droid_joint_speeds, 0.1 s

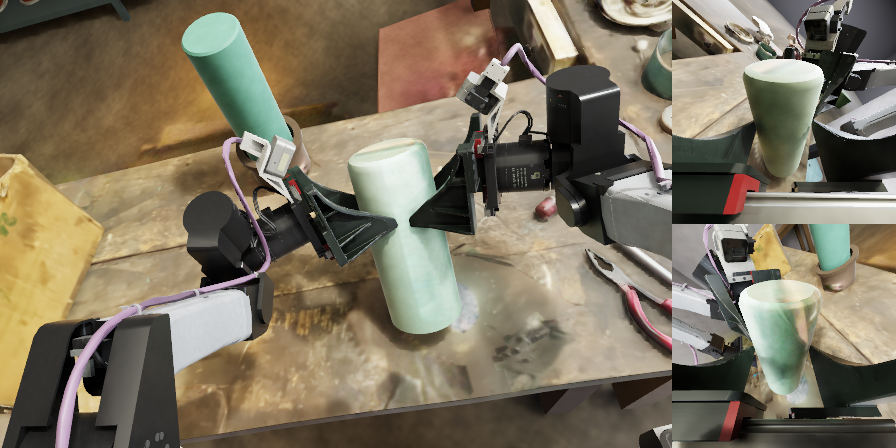R joints 6 91 47 21 -66 11, 334 -35 178, 27 95 -16, 79 -31 -53, 87. L joints -6 96 35 61 63 -36, 334 33 176, 36 -93 0, -76 -29 58, 87. Camera 2 -5 701, 52 14 -84, -9 -97 -22

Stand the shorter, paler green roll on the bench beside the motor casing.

[0.02, -0.53, -0.48, 0.12, 0.15, -0.30, 0.00, -0.07, -0.39, -0.18, -0.39, 0.06, 0.66, 0.00]
